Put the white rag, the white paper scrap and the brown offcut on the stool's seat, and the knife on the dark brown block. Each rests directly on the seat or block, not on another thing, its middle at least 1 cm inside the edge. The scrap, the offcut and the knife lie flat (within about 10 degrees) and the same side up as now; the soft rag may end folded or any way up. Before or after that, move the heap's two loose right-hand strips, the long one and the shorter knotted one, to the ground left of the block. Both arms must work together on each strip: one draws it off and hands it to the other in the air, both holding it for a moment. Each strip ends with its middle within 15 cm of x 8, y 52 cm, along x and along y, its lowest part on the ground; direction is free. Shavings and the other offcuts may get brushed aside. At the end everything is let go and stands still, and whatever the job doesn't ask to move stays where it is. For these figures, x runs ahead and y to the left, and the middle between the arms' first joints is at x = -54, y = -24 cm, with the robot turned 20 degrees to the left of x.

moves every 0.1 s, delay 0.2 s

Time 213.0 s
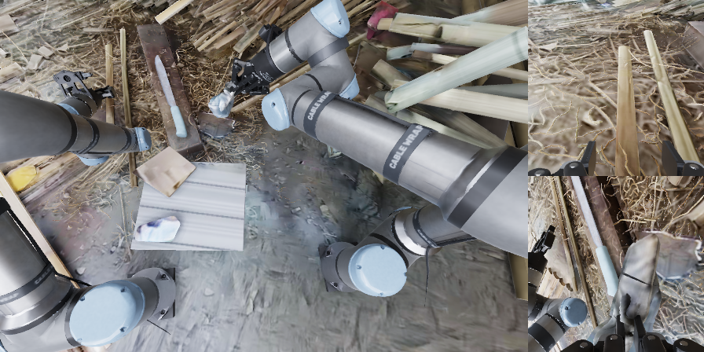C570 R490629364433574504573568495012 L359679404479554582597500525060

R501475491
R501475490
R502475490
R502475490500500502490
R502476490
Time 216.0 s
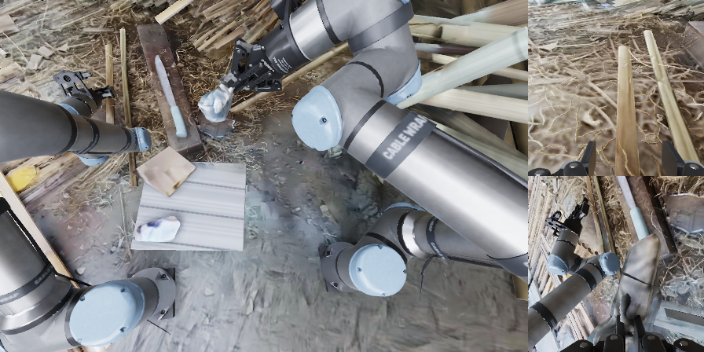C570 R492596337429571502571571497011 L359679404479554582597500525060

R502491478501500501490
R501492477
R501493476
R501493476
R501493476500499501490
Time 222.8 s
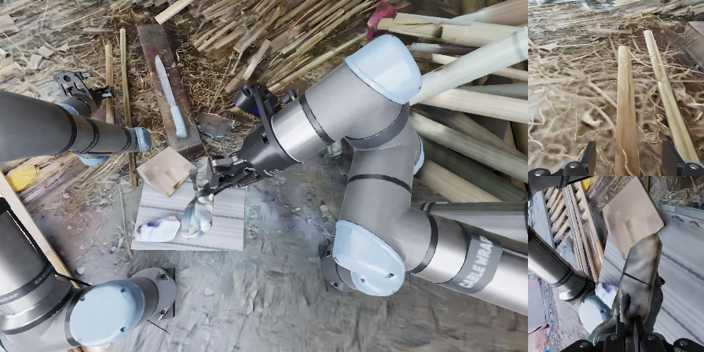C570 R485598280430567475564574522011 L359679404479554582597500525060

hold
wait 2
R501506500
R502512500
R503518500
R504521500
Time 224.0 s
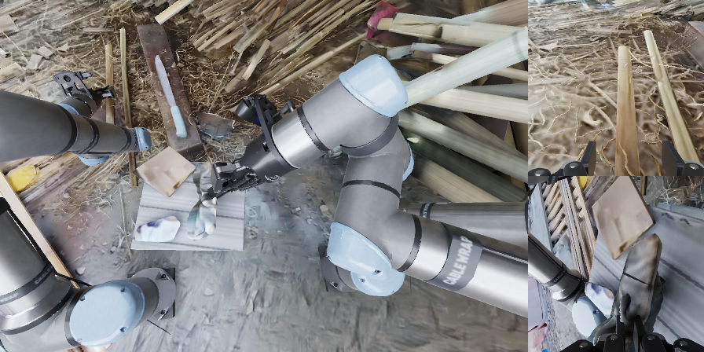C570 R486605280430567475563574522011 L359679404479554582597500525060

R510513500500501499490
R511514500
R510513500
R509512500499502499490
R508511500
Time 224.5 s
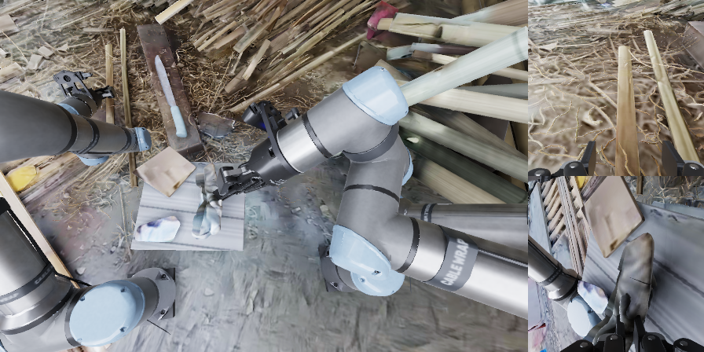C570 R489608280430567476563575522012 L359679404479554582597500525060

R507510500
R507509500
R507508501
R506508501
R505507500
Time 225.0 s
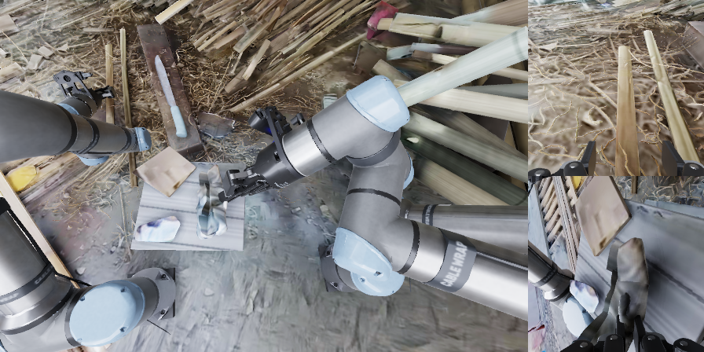C570 R491610280429567476563575521012 L359679404479554582597500525060

R504505500
R504504500
R504504500500501500490
R504504500
R504504500
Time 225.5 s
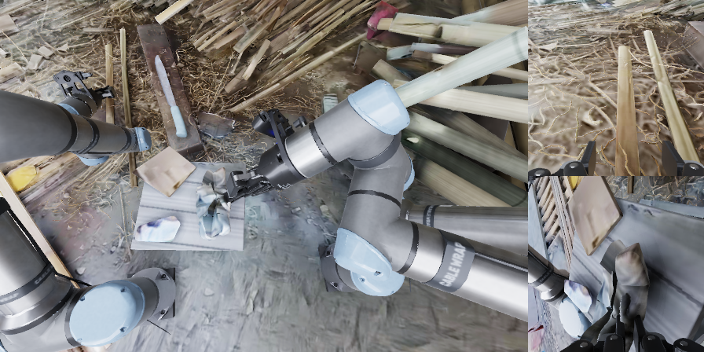C570 R492612280429567476563575521012 L359679404479554582597500525060

R503504500
R503504500
R503504500
R503504500
R503504500
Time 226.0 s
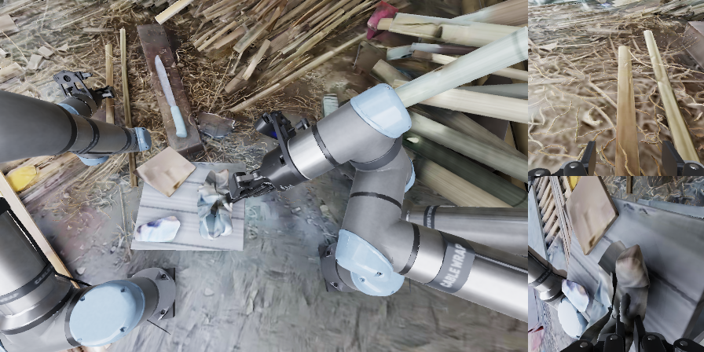C570 R493613280429566477563575521012 L359679404479554582597500525060

R504504500
R503504500
R503504500
R502503500
R502503501
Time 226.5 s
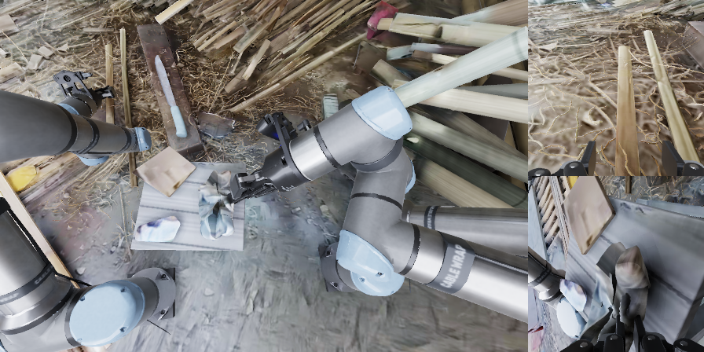C570 R493613280429566477563575521012 L359679404479554582597500525060

R501503501
R501503501
R501503501
R501503500
R501503500
R501503500
R501503500
R501503501
R501503501
R501503501
R502502501500501499534
R503501501500501499534
R507496502500501499534
R510492503500501499534
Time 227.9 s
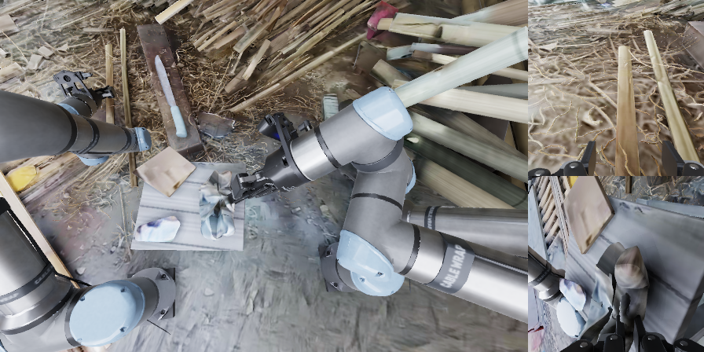C570 R494613280429566477563575521012 L359679404479554582597500525060

R512486504500501499526
R514482505500500500509
R515481505
R515480505
R516480505
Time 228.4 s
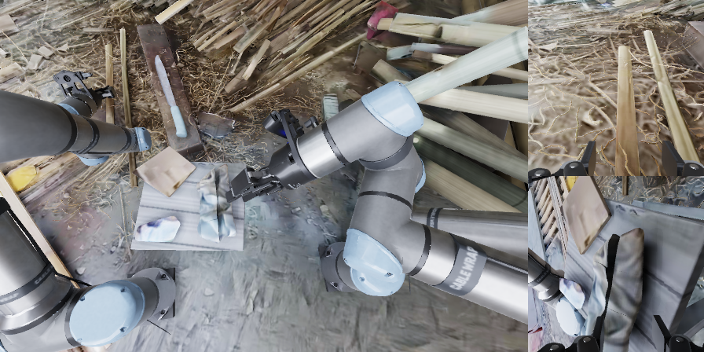C570 R497611281429567477564574520046 L359679404479554582597500525060

R516479505
R512483504
R509488503
R505492502
R503496501
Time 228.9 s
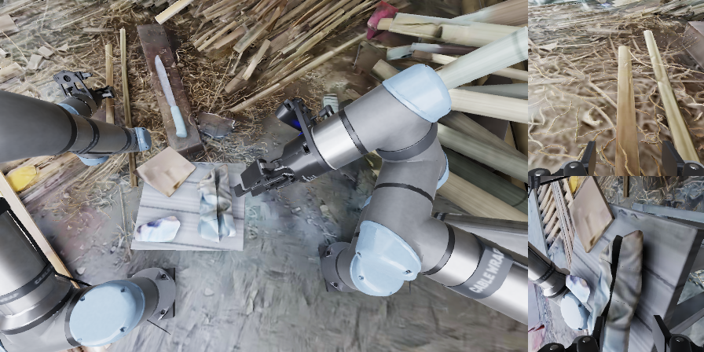C570 R502605282429567477564574520046 L359679404479554582597500525060

R501497500
hold
hold
hold
hold
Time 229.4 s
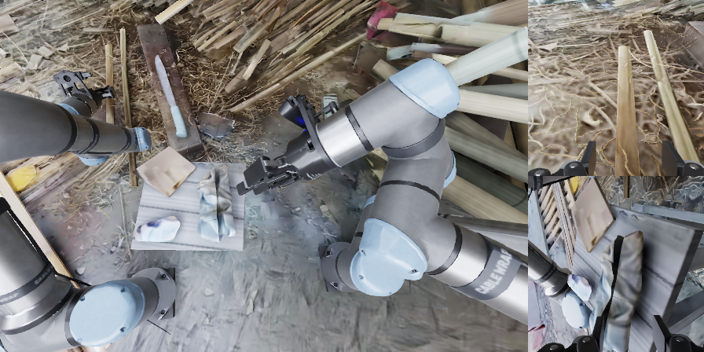C570 R502604282429567477564574520046 L359679404479554582597500525060

hold
hold
hold
hold
hold
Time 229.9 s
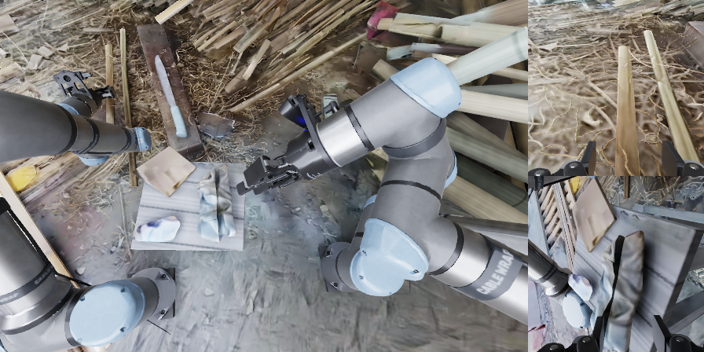C570 R502604282429567477564574520046 L359679404479554582597500525060

hold
hold
hold
hold
hold
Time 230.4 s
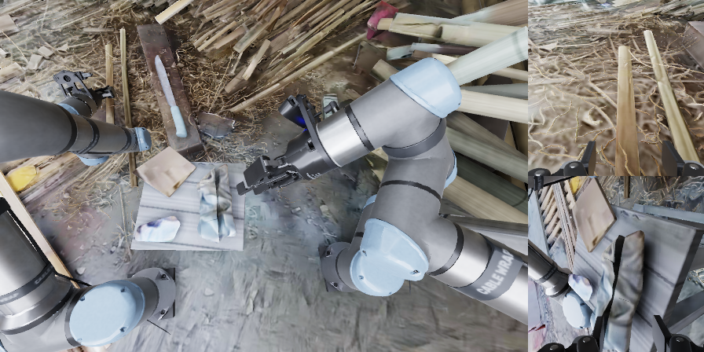C570 R502604282429567477564574520046 L359679404479554582597500525060

hold
hold
hold
hold
hold
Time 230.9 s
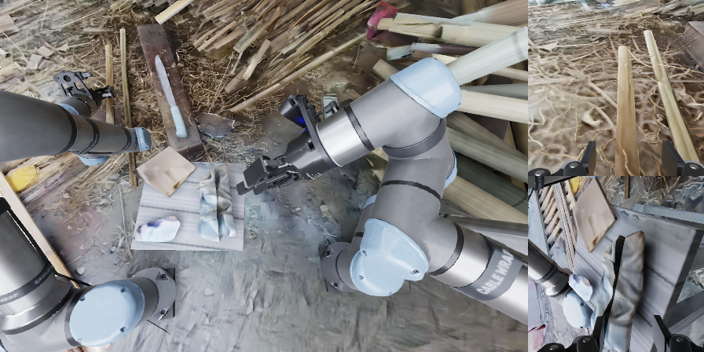C570 R502604282429567477564574520046 L359679404479554582597500525060

done
